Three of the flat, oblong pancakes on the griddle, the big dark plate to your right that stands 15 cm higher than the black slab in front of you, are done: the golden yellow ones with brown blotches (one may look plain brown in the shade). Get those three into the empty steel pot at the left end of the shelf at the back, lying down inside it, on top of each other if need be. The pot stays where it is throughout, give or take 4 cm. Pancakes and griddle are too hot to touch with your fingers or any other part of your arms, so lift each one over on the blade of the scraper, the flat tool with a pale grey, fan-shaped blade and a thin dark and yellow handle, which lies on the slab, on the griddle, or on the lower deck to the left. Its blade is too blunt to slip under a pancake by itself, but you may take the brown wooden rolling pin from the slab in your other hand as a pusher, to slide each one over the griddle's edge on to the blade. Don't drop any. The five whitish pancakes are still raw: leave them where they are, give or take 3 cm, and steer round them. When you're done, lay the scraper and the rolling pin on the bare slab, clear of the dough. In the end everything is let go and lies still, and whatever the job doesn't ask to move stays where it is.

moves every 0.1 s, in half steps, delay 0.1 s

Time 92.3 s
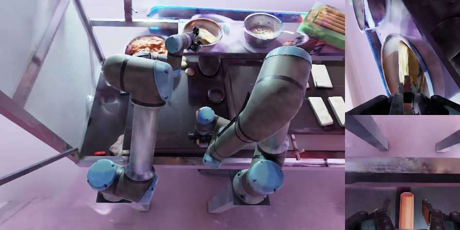C561 R535773359501600501400501502052 L532703490543551575457584467013

R498486500 L491488495493500509490
R498494500 L491486493491500510490
L491484493491500510490
L491484493492500512490
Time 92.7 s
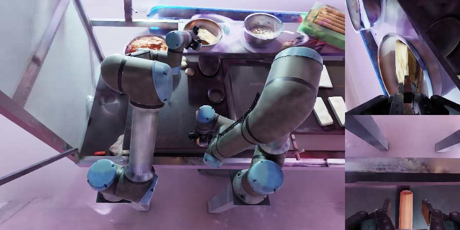C561 R535770359500600502400500502052 L531702489540556572453580464013

L490484491492500512490
L490486491492500512490
L490486491491500510490
L491486493491500510490
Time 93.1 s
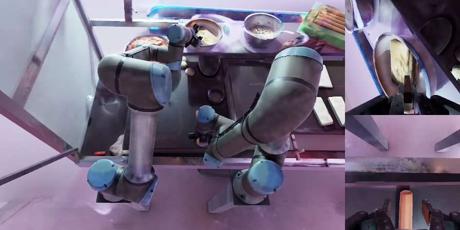C561 R535770359500600502400500502052 L529700488535564569447574459013

L491486493491500510490
L491486493492500512490
L490484491495500509490
L491482493497500507490
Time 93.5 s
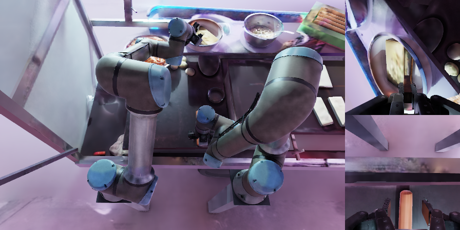C561 R535770359500600502400500502052 L528698486531569565442568455013

L491480493500500500490
L491480493502500498490
L490476491503498493490
L490478491505498493490
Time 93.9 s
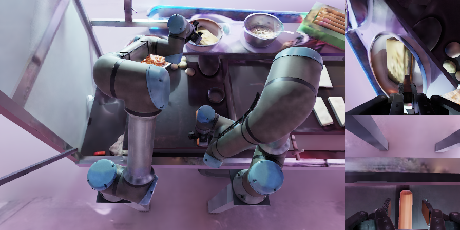C561 R535770359500600502400500502052 L526694485531569565442568455013

L491480493503500495490
L491482495504500497490
R508482501 L490478479503500495490
R518466501 L489472461505500493490
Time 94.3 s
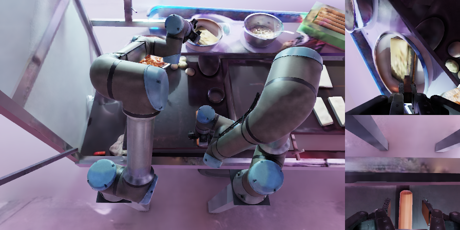C561 R535770359500600502400500502052 L525691484533567567444571457013

R531444501 L488458439508500488490
R538436500 L488450429510500488490
R542426499 L486442417510498486490
R544424499 L488440415510500488490
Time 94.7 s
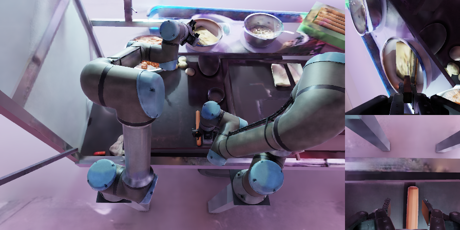C561 R540760359500600502400500502052 L523683473537561570449576460013

R544422499 L485440413510500486490
R545420501 L485440413512500486490
R543420501 L486440415512498486490
R545420501 L488440415512500486490
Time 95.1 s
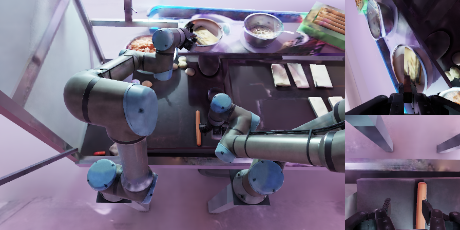C561 R548746359500600501400500502052 L521672457542553574456583466013

R543424501 L488444417510500488490
R543426501 L488444417510500488490
R535438500 L488452431508498488490
R528446499 L492460441507500491490
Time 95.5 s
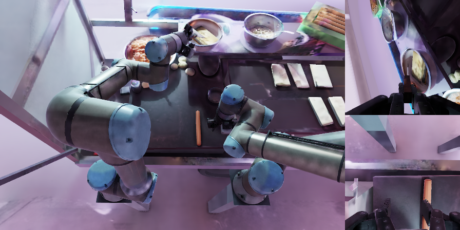C561 R556733359500600502400500502052 L519662443545544577462588472013

R516470499 L495480468503500495490
R508486501 L496492487
hold
hold
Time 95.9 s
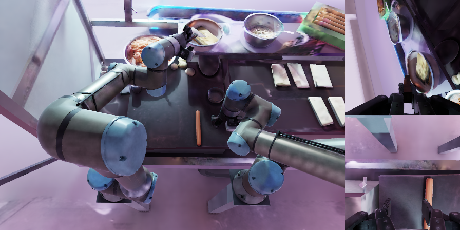C561 R559728359500600502400500502052 L518658437547541578465590474013

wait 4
L500506502
L499520508
L499544516
L496568525
L495592529
L491612530
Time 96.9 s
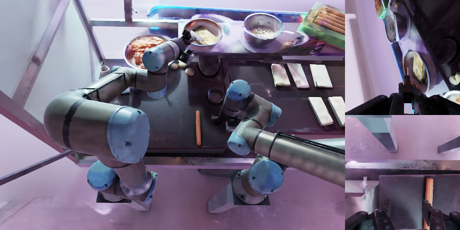C561 R559728359500600502400500502052 L518667440546541579465590474013

L489628528
L485642521500502498490
L482652513
L478660500
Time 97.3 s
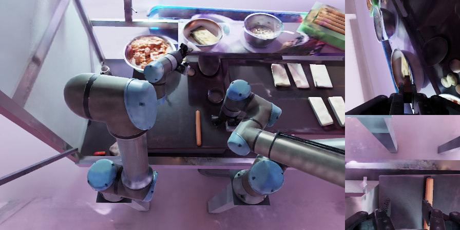C561 R559728359500600502400500502052 L515690445547541578466590474013

L476660488
L473658472
L471652460
L471644448
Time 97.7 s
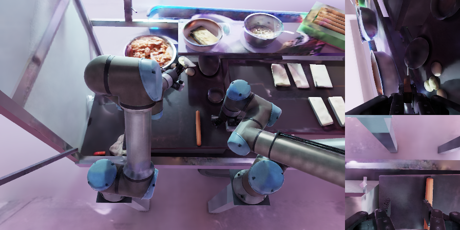C561 R559728359500600502400500502052 L511719442547541578466590474013

L472632440
L474620431
L475604427502502500490
L479590424
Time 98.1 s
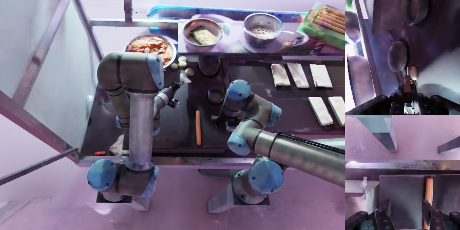C561 R559728359500600502400500502052 L506742431547541578466590474013

L479576426
L484560432
L486546440
L492536451
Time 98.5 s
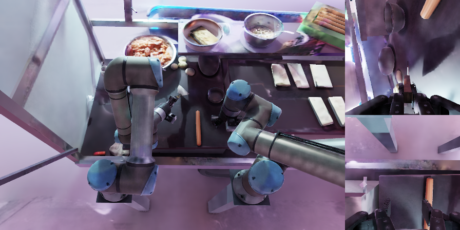C561 R559728359500600502400500502052 L502756418548540578466591475013

L494526463
L496514476
L498506490
L500502498
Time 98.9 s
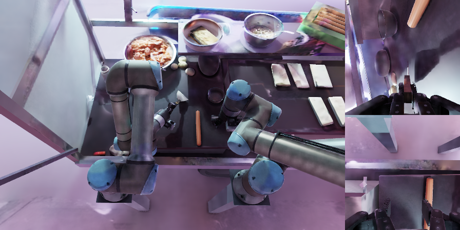C561 R559728359500600502400500502052 L501760412548540578466591475013

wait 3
L500504500
L500510500
L500516500
L500518500
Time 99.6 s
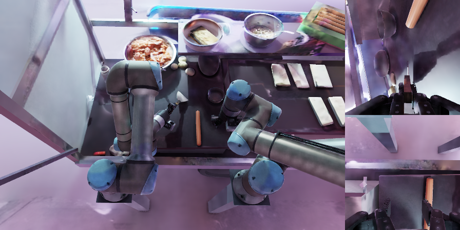C561 R559728359500600502400500502052 L501761412548540578466590475013

L500516500498500500531
L500514500494498501531
L496518499484496503531
L495522495474494504520
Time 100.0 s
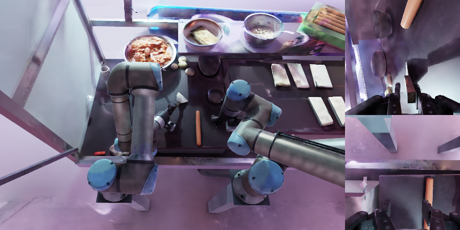C561 R559728359500600502400500502052 L501764412548541578466590473023

L493528493466492506507
L495528493465490506500
L493526493468492505500
L492524489472492505500
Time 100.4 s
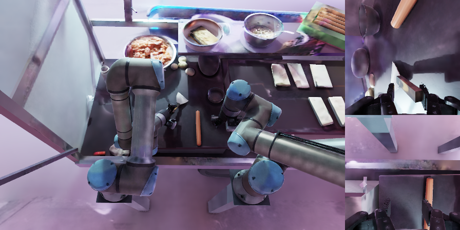C561 R559728359500600502400500502052 L499770410542559569464581453044

L489516484482496503500
L486506480488496502500
L484498476
L483496474
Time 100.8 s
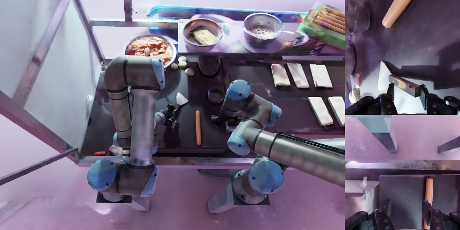C561 R559728359500600502400500502052 L497772407539567563464574443044

L483480474
L483466474
L484432476
L486412478
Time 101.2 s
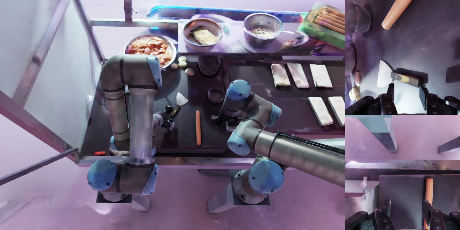C561 R559728359500600502400500502052 L495768403539567563465574443044

L488406480
L489418484
L492452491
L495478497
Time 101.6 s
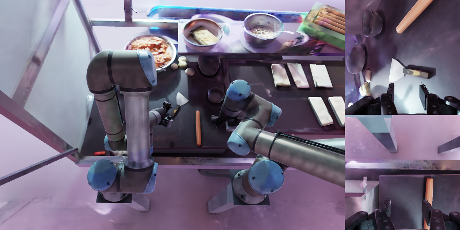C561 R559728359500600502400500502052 L492753399539567563465574443044

hold
hold
hold
hold
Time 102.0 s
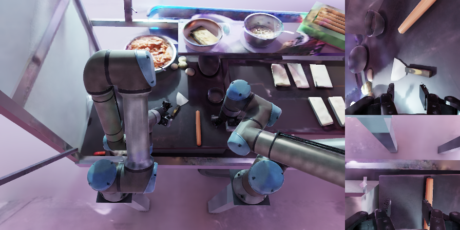C561 R559728359500600502400500502052 L492752399539567563465574443044

hold
hold
hold
hold
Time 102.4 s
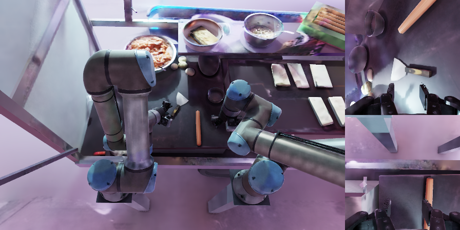C561 R559728359500600502400500502052 L492752399539567563465574443044

hold
hold
hold
hold
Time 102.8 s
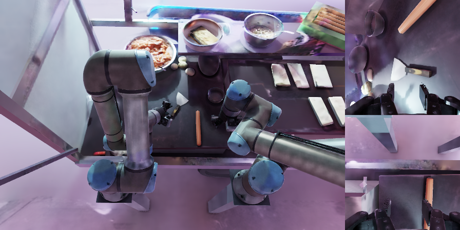C561 R559728359500600502400500502052 L492752399539567563465574443044

hold
hold
hold
hold
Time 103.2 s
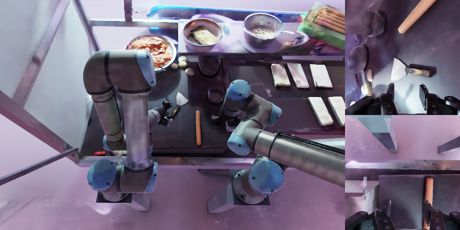C561 R559728359500600502400500502052 L492752399539567563465574443044

done
